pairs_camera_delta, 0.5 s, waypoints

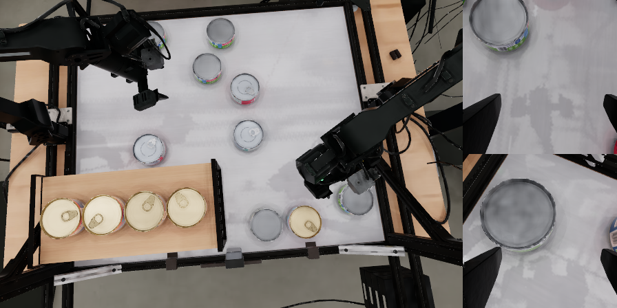R 279 83 707, 29 61 74, -86 50 -8, 79. L -178 -186 708, 45 8 89, 17 97 -17, 78. Camera 789, -1 -18 -98

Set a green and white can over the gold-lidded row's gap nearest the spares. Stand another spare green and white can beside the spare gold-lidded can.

R: position x=+23 y=-9 z=+0 rotation rx=-0.7 ry=-1.3 rz=-10.2 grip=+1 | L: position x=+58 y=-67 z=+61 rotation rx=-0.1 ry=-1.0 rz=-5.3 grip=+1
